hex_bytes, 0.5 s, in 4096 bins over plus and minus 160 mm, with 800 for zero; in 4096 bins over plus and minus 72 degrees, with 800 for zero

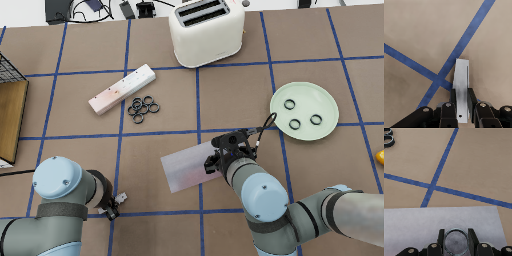R 40 773 287, -18 79 59, 95 0 30, 31. L -263 795 158, 0 100 0, -56 0 83, 17. Camera 813, -5 90 42, 100 6 0

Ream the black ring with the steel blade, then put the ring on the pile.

800800800800800800FF758B6D66FF6F17C0AE6FEE
